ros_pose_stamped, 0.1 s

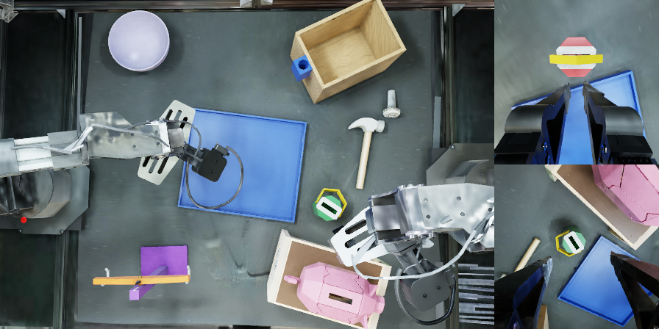R -65 -177 234, -22 -3 -98, -46 88 8, 59. L 94 176 100, 8 16 -98, 91 -42 0, 12. Camera 0 -8 853, 7 3 -100, 1 -100 -3
right_pose: {position: {x: -0.0653, y: -0.1770, z: 0.2337}, orientation: {x: 0.241, y: -0.964, z: -0.012, w: 0.111}}
right_gripper: {position: 0.0594}
left_pose: {position: {x: 0.0939, y: 0.1759, z: 0.1004}, orientation: {x: -0.839, y: -0.537, z: -0.076, w: 0.047}}
left_gripper: {position: 0.0116}

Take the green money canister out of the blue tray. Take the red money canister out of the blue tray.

right_pose: {position: {x: -0.0778, y: -0.1811, z: 0.2511}, orientation: {x: 0.157, y: -0.979, z: -0.041, w: 0.123}}
right_gripper: {position: 0.0602}
left_pose: {position: {x: 0.1019, y: 0.1901, z: 0.1042}, orientation: {x: -0.842, y: -0.540, z: 0.002, w: -0.005}}
left_gripper: {position: 0.0042}
